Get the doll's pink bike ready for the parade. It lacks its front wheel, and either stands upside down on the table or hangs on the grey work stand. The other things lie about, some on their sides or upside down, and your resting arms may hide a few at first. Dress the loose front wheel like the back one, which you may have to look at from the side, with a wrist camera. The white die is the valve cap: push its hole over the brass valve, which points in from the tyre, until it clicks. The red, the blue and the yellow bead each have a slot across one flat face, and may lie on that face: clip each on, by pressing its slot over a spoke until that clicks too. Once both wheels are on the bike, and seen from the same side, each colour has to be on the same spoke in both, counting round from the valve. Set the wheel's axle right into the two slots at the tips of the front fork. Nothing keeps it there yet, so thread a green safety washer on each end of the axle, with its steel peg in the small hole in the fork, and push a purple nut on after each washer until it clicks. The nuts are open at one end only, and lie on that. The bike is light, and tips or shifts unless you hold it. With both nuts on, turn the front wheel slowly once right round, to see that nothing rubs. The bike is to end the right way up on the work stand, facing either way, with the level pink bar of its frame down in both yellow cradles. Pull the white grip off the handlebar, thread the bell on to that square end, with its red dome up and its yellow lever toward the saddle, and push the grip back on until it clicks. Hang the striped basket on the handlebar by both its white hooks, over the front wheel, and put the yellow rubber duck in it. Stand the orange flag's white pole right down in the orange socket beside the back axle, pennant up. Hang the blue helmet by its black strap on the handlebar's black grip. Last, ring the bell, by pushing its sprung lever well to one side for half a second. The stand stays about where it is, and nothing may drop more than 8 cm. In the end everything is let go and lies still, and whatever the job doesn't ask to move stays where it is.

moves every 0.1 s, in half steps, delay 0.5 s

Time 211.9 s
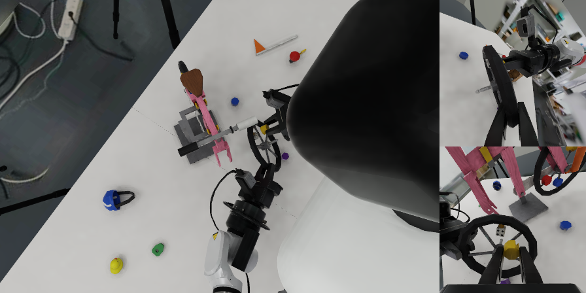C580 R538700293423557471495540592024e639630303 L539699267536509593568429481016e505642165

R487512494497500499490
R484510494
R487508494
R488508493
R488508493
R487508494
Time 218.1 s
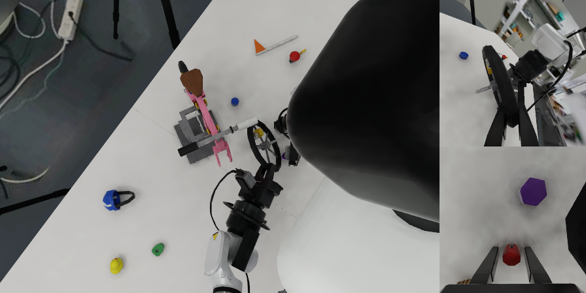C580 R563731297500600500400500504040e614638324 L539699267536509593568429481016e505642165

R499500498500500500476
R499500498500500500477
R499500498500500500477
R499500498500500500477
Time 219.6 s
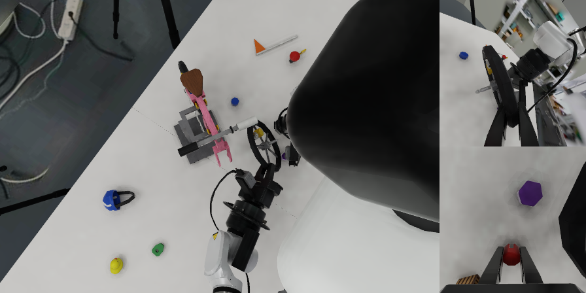C580 R562726297500600500400500504024e617636324 L539699267536509593568429481016e505642165

R443438447471504572490e558464432
R419450480480500559490
R412462499482500546490
R424472505489498534490
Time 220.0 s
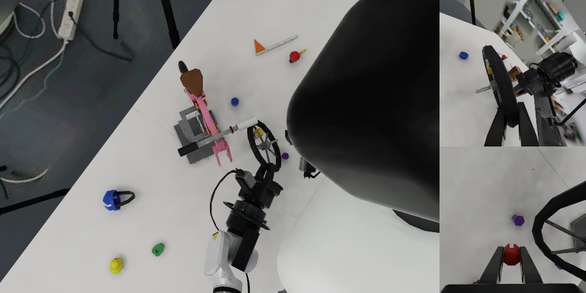C580 R564716282470595490405470502024e630629321 L539699267536509593568429481016e505642165

R452484503494498521490
R477492501497498509490
R493496500
hold
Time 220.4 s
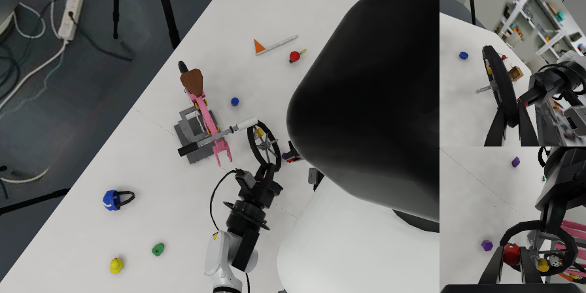C580 R549704272429565473431429512024e641624308 L539699267536509593568429481016e505642165

hold
hold
R496506501
R488510501
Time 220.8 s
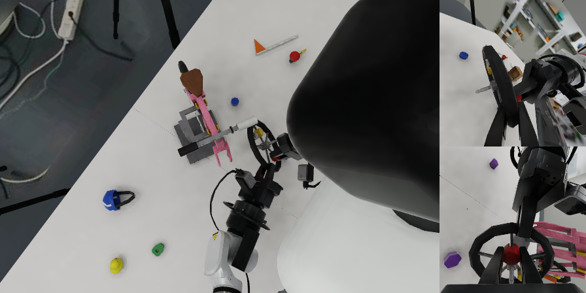C580 R542701273424557470437423513024e637628312 L539699267536509593568429481016e505642165

R484508498
R486506497
R489508498
R489508498
R489506495
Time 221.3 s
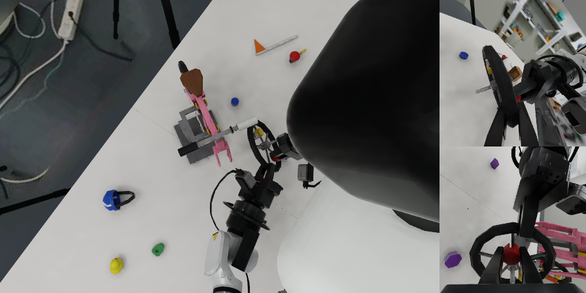C580 R542702273424558470437423513024e637628312 L539699267536509593568429481016e505642165

R489506495
R493504497
R496502498
hold
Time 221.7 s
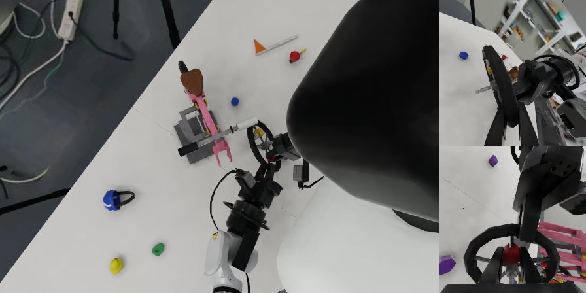C580 R540704272424557470437423513024e635630312 L538699267536510593568429481016e505642165

hold
hold
R497500499500498500517
R498498501500498500517
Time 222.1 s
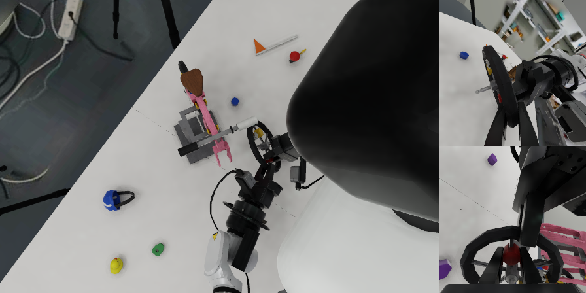C580 R538705272424557470437423513024e633632311 L538699267536510593568429481016e505642165

R500498500500500500514
L499504498
L499504498
hold
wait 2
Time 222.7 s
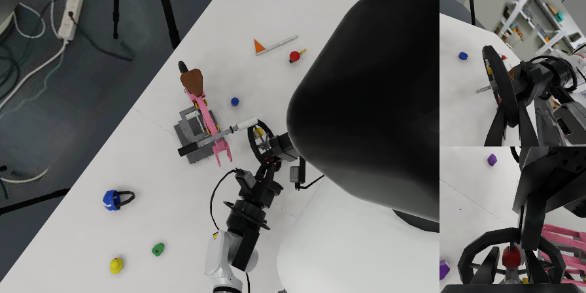C580 R538705272424557470437423513040e633632312 L539699268536509593567429481016e505642165

hold
R514488507
R531476513
R545476535497508495500
R548476554492518491500
R533498589482538483500
R514520611474554476500
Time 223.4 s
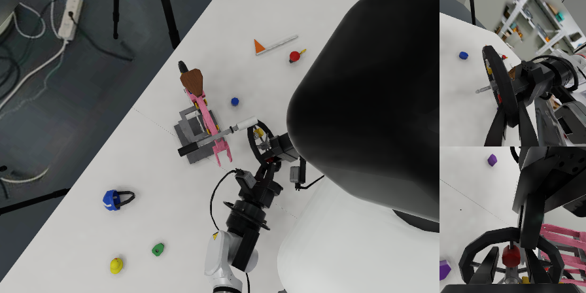C580 R539704272424557470437423513040e635630312 L539699267536509593568429481016e505642165

R502530621474562472500
R495530619473566470500e506520455
R482528606471568471500e493544428
R474528594469570472500
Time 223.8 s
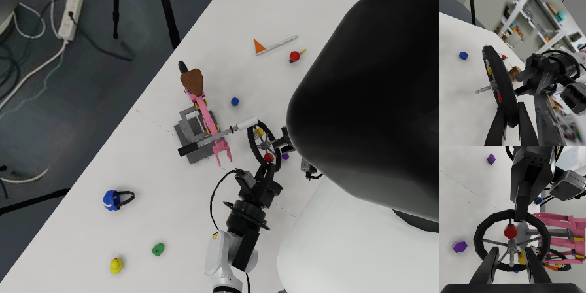C580 R547700283424560477435429528040e640623313 L539699267536509593568429481016e505642165

R460528577469570472500
R447526564472570473500
R430524542471568474500
R422526528471568474500
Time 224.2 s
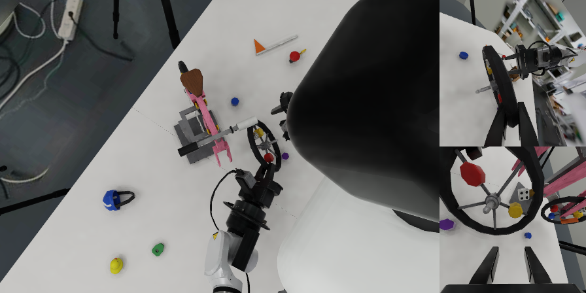C580 R546707307433574497445453569040e639627306 L539699267536509593568429481016e505642165

R417522512473562475500
R420520503474558476500e373540515
R435514500481540486500e412518535
R454510500489524491500
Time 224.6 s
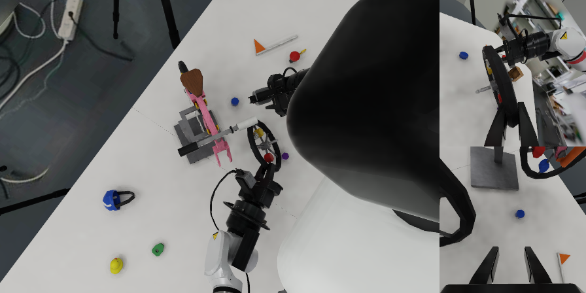C580 R537713321454588509481480596040e624642293 L539699267536509593568429481016e505642165

R480506499496512493500
R491500497e493500512
Re503498512
hold
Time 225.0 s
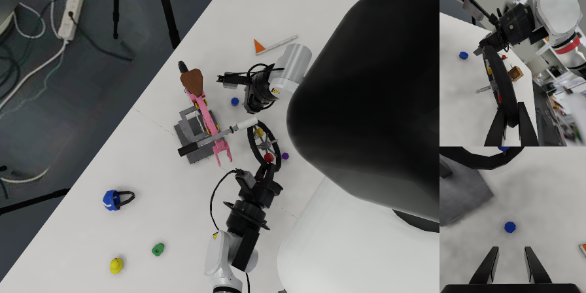C580 R524717322471595508518497598040e603652290 L539699267536509593568429481016e505642165

hold
hold
R496518498
R493536500
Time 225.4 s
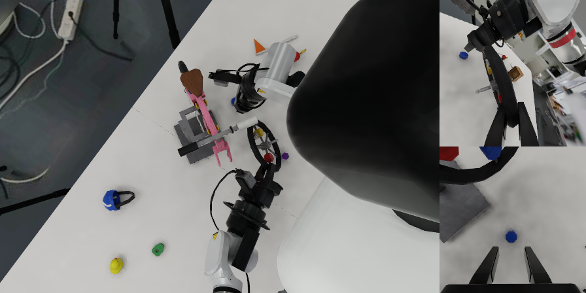C580 R520718323475597507526499597040e596653293 L539699267536509593568429481016e505642165

R493546500e493498533
R488548501e490496543
R492542506
R492534503
R496518501
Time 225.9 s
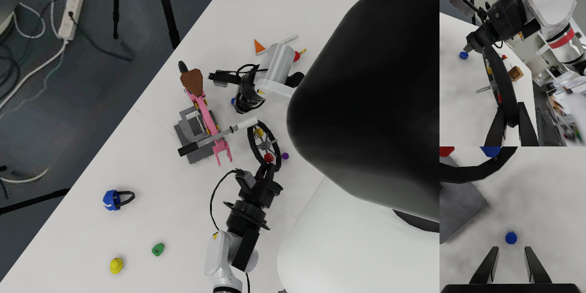C580 R519722323475597507526499597040e596653295 L539699267536509593568429481016e505642165

R498506497e499496517
Re502496518
hold
hold
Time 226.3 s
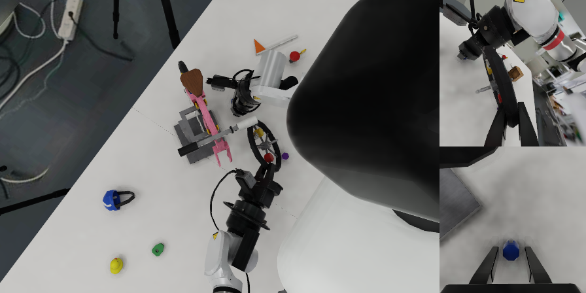C580 R518730323475597507525499597040e594652299 L539699267536509593568429481016e505642165

hold
R500500500498500501460
R500500500498500501460
R501500502500500500475
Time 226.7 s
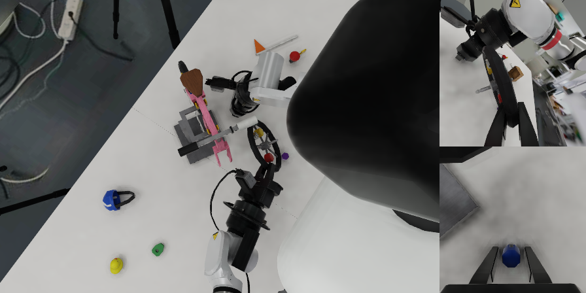C580 R517731323475597507525499597040e593652301 L539699267536509593568429481016e505642165

R501500502500500500477
R501500502500500500477
R501500502500500500477
hold
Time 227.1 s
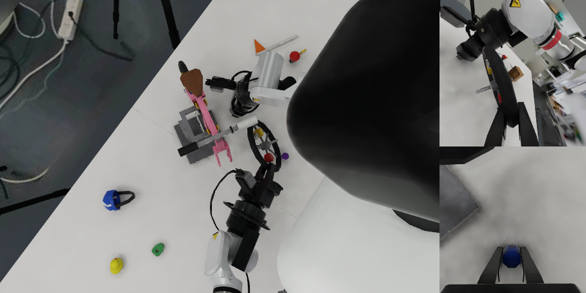C580 R517731323475597506525500597024e593652302 L539699267536509593568429481016e505642165

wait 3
R502486499
R502474499
R509468499498502504490
R517470501497502507490e544486533
R540474502494502513490e574478535
R553474500493498522490
R559484494490500521490
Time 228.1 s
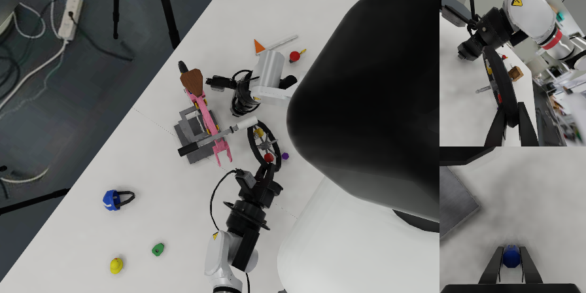C580 R517730323475597507525500597024e595651302 L539699267536509593568429481016e505642165

R552488494491502518490
R545488492491502518490
R545488492493502519490
R545490489493502519490
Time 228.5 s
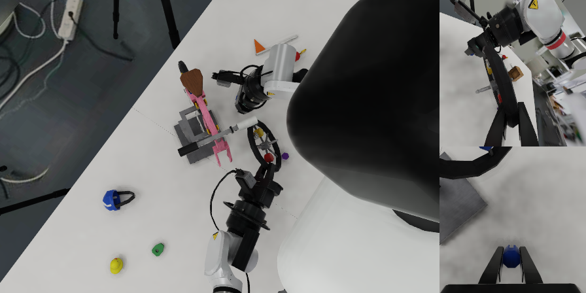C580 R523723323465593503525507596024e606648306 L539699267536509593568429481016e505642165

R545492484492502520490
R540492478490502521490
R538494470491500518490
R532494464491500518490
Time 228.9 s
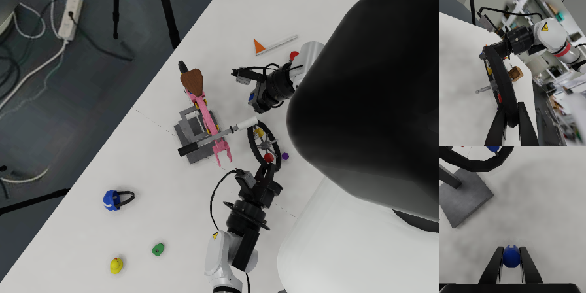C580 R531720321453588498525516596024e620643306 L539699267536509593568429481016e505642165

R527494461491502518490
R524494457492502517490e517470529
R522494454491500516490e497462574
R518498454492500513490
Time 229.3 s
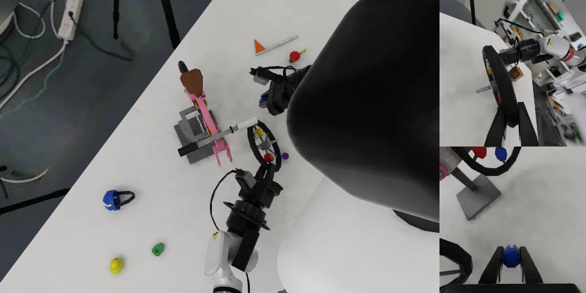C580 R539718318439579493522525594024e631636306 L539699267536509593568429481016e505642165

R509494467498494511490
R511496466493498512490e464486561
R506492462494500516490e465496545
R511496452494496513490
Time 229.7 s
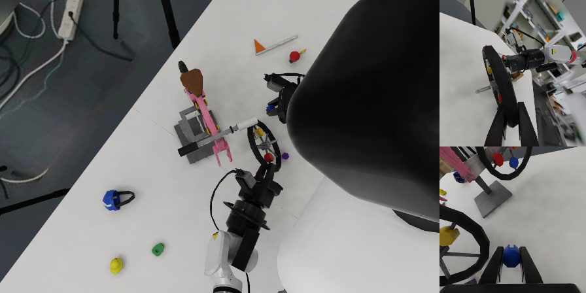C580 R544716310429570490521534592024e635630312 L539699267536509593568429481016e505642165

R504492449494498513490
R501492451494500513490
R499494452494500513490
R502494453494500513490
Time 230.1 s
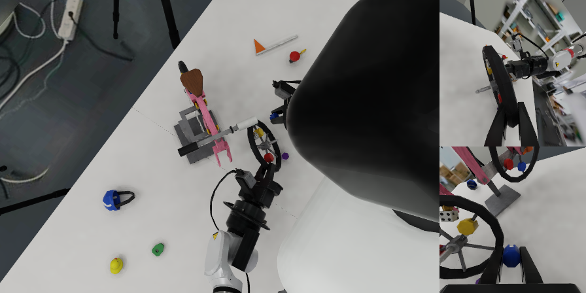C580 R547715303422561487516540590024e630626325 L539699267536509593568429481016e505642165

R498492446493500514490
R498492436492500517490
R497492442494500516490
R500494450494500513490
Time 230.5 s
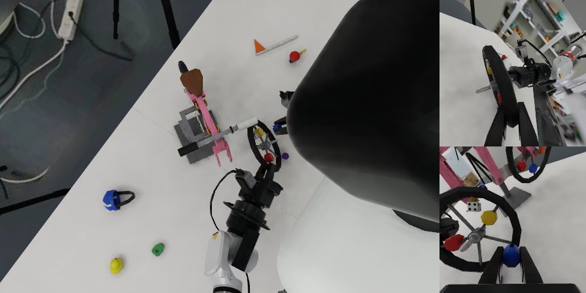C580 R548713293416552485512544589024e628629324 L539699267536509593568429481016e505642165

R498496472496500508490
R498498487
R496498498
R496498498
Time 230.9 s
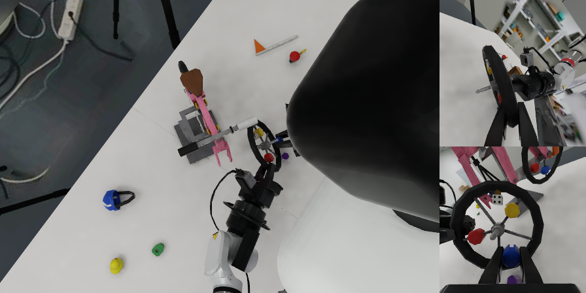C580 R548712284411543484508549587024e627632320 L539699267536509593568429481016e505642165

R496498498
R496498498
hold
hold
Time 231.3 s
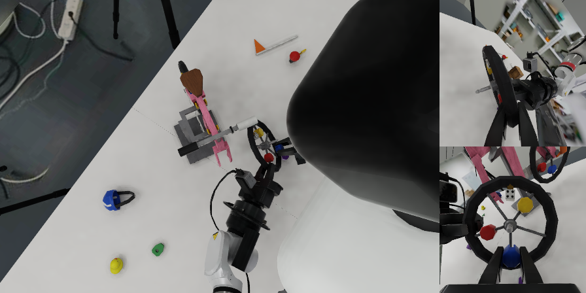C580 R548711279409539483506551586024e626635317 L539699267536509593568429481016e505642165

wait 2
R495504496
R490510492499502503490
R490512492
R491510494
R491508497
R491508497
R491508497
R489508495
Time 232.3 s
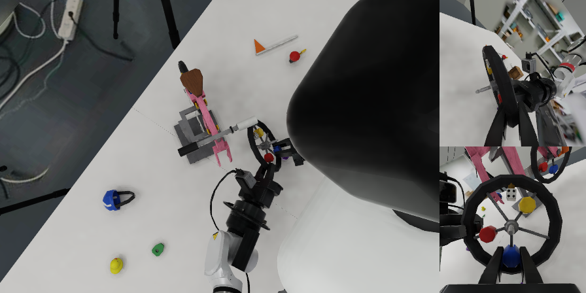C580 R546712278409538483506552586024e625636316 L539699267536509593568429481016e505642165

R493504497
hold
hold
hold
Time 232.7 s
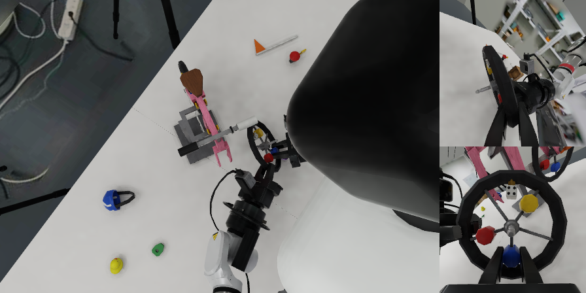C580 R544714277409537483505551586024e623638314 L538700267536510593568429481016e505642165

R500500500500500500514
R500500500500500500511
R500500500500500500508
hold
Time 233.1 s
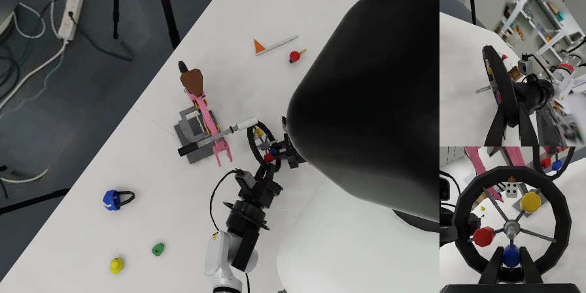C580 R543715277409537483505551586024e623639314 L538699267536510593568429481016e505642165

hold
hold
hold
hold
R515494504
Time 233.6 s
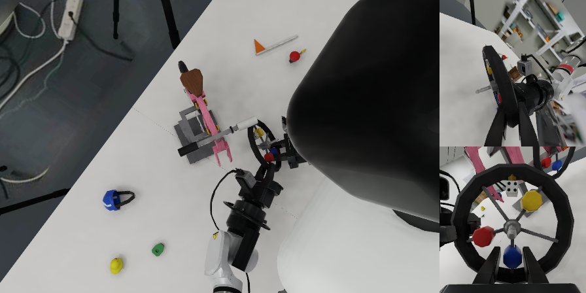C580 R543715277409537483505551586034e623639314 L539699267536509593568429481016e505642165

R531488506
R554482509
R569476509
R577472511
R577470511
R562478509 L509484482498500504490
R545486506 L520470465496498508490
R521492503 L535450438492496513490
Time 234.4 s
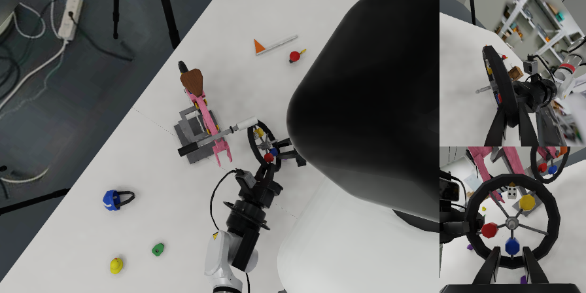C580 R550711278408537484505551586034e626635316 L539699267536509593568429481016e505642165

R509498499 L545434419489494517490
L530436401485494527490
L511446391478492536490
L466484402473494542490
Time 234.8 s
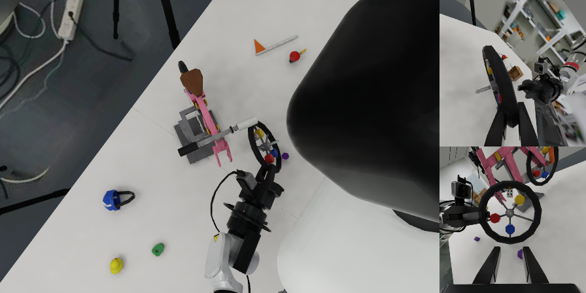C580 R563706280409537484505551586034e632629319 L539697265536511593569430482016e506639161

L433516417470498544490
L411544456477502537490
L417554488486502522490
L431546505493502514490
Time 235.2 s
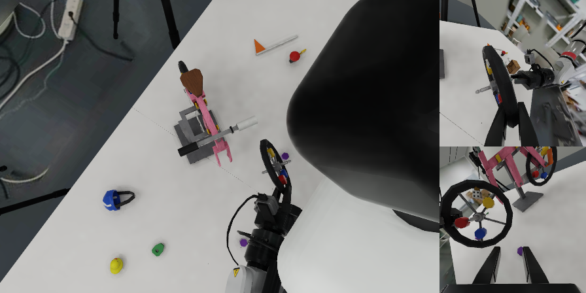C580 R564706281409537484506551586034e633628319 L545684245527528592584446492016e509622143

L456532506494502509490
L481516503
L491504501
L500500500
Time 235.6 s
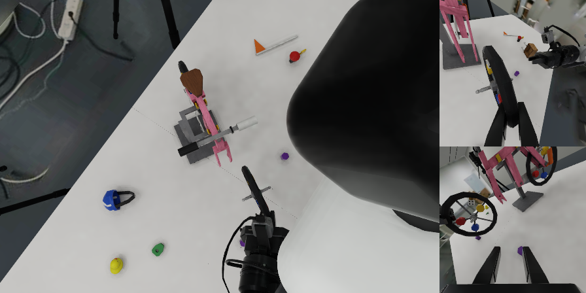C580 R565706280409537483505551586034e633628319 L532690235518548586594466499016e507610137

hold
hold
hold
hold
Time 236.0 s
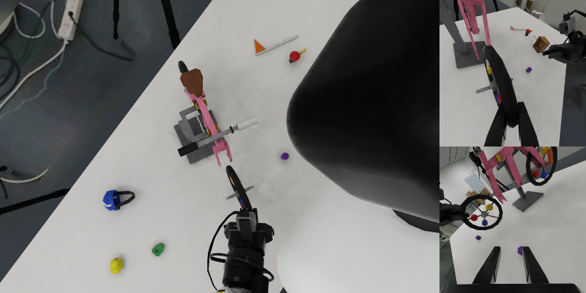C580 R565706280409537483505551586034e633627319 L524695235517551584596471499016e501613140

R480494506504496502500
R461488514507490503500
R427476527513482508500
R404468533518478512500
R390464537521476513500
R390464537522476512500
R389462538523476513500
R387462537526478514500
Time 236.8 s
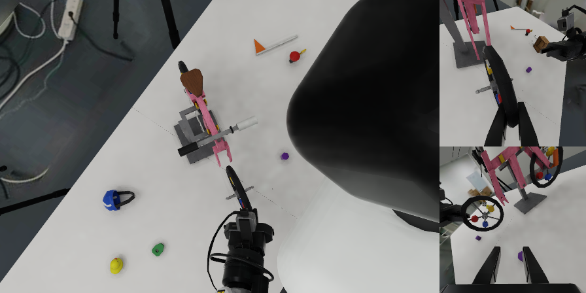C580 R560704282409537479500549587034e631627322 L524695235517552584596471499016e501613140

R389462538528480513500
R390462537529480512500
R398464535528484513500
R407466531527486511500
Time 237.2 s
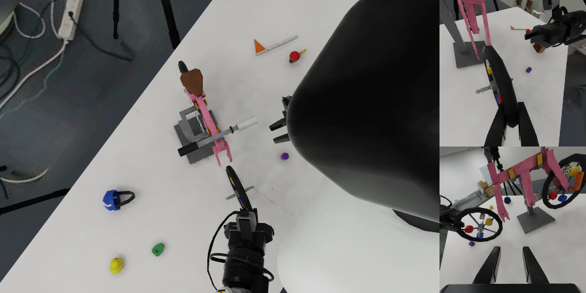C580 R536697289412533467479533592034e621625333 L524695235517552584596471499016e501613140

R432476521519490507500
R450480515513494506500
R476494507507498503500
R489496502
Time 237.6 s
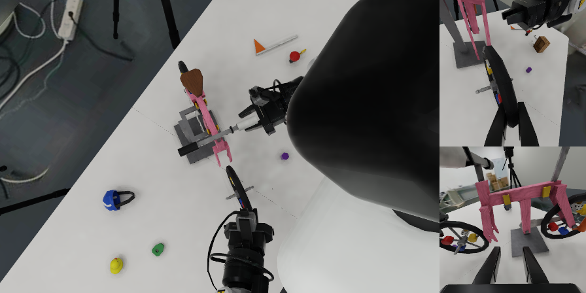C580 R515689296414534462464512593034e610625340 L524695235517552584596471499016e501613140

hold
hold
hold
R488502496
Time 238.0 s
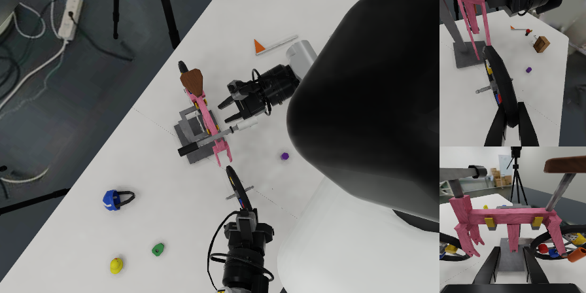C580 R505686299415535461459502591034e604624343 L524695235517552584596471499016e501613140

R480506492
R472510490
R468512488
R467512486503500501500
R467512486
R469508490
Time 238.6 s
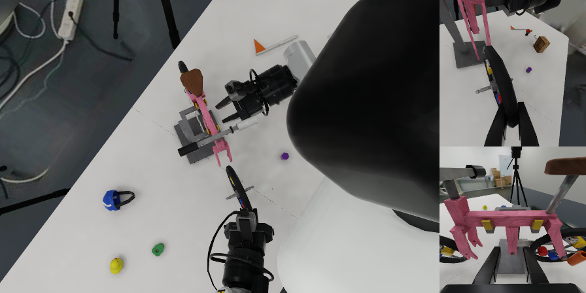C580 R504687299415535461459502591034e603625342 L524695235517552584596471499016e501613140

R473508492
R485504496
R494502499
hold
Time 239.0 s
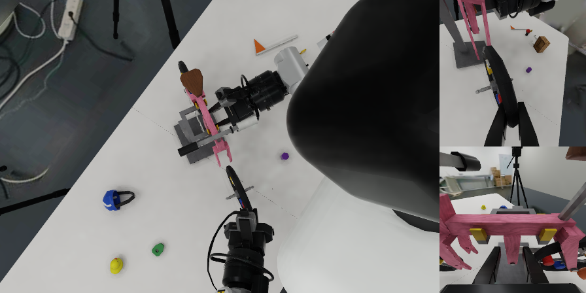C580 R498689296415535462459500591034e598629340 L524695235517552584596471499016e501613140

hold
R499500498500500500466
R499500498500500500466
R500500500500500500480
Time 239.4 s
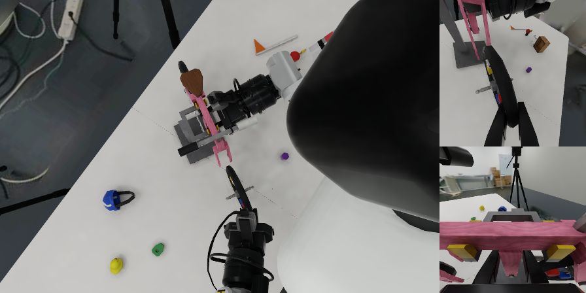C580 R494690295414535462459500591034e595632338 L524695235517552584596471499016e501613140

R500500500500500500480
R500500500500500500480
hold
hold
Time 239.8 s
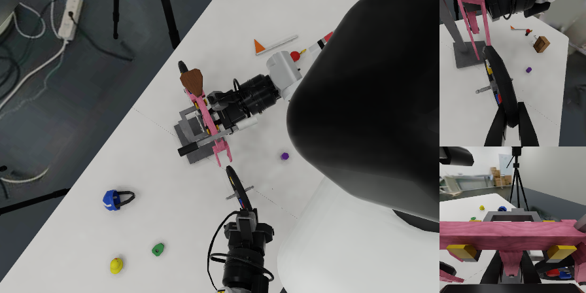C580 R494690295414535462459500591021e595632338 L524695235517552584596471499016e501613140

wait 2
L491510511
L482518524501500502490
L475520541
L476518550
L475514553
L479512548
L482506538
L484504530
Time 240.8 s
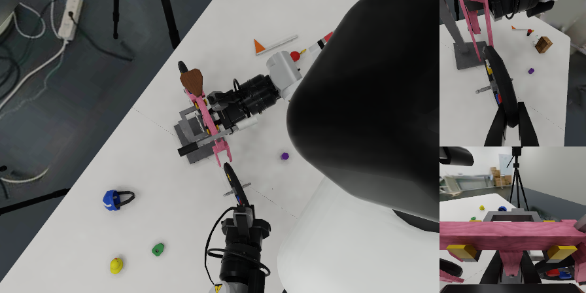C580 R494690295414535462459500591022e595632338 L522698239516552584596471499016e499616143

L486502526
L488502525
L488500522
L489500519
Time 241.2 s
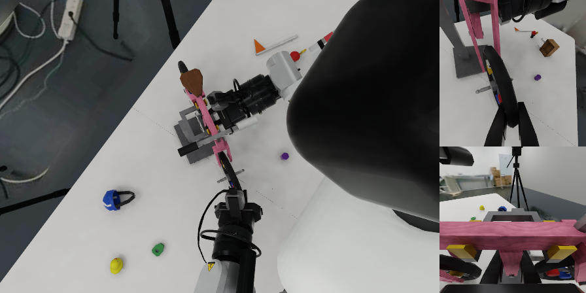C580 R494690295414535462459500591022e595632338 L518700250516551584596471499016e492621151

L491502518
L491502518
L495502511
L498500504
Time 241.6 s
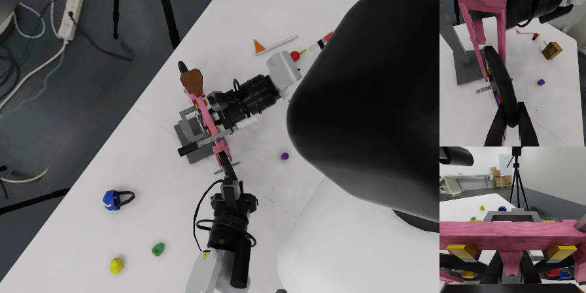C580 R494690295414535462459500591022e595632338 L515700255516551584596471499016e488623155

hold
hold
hold
L498496501
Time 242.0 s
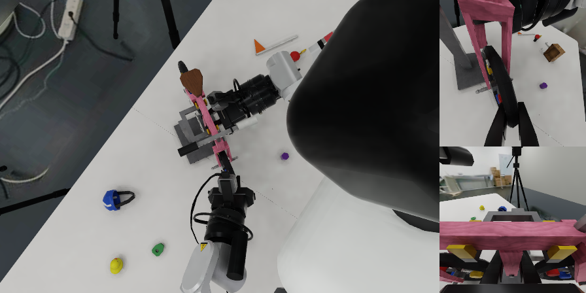C580 R494690295414535462459500591022e595632338 L514700258516551584596472499016e486624158

L497492502499502503490
L497486502
L498484501
L498484501
L498484501
L500484500
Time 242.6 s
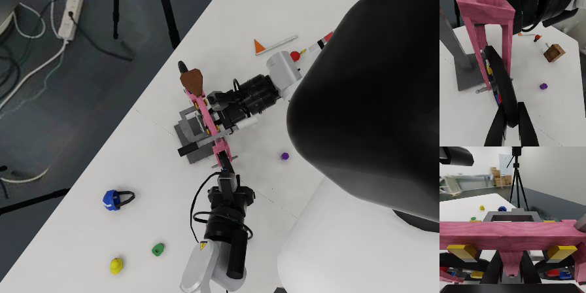C580 R494690295414535462459500591022e595632338 L514700258516551584596472499016e485624159

L502484499
L500490500
R501502504 L501494502
R501502504 L502496503
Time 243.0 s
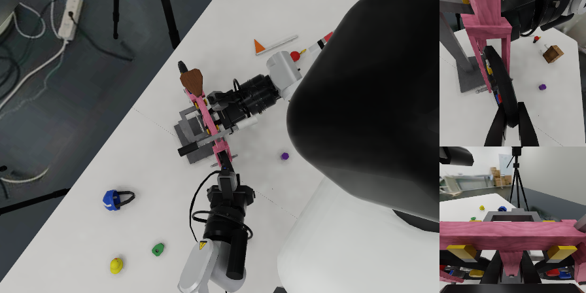C580 R494690294414535462459500591022e595632338 L513697259516552584596473498016e483622159

L502496503
L502496503
L501496502
L501496502
